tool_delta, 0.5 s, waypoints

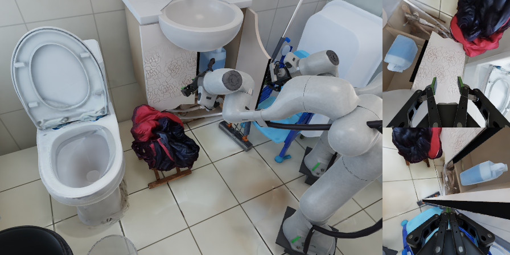R 389 774 1077, -57 70 43, -16 -61 78, 0. L 16 712 957, -40 60 69, -73 25 -64, 60. Camera 1295, 3 72 70, 100 -4 0

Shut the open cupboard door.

R574499552490496518500 L500500500500500500501
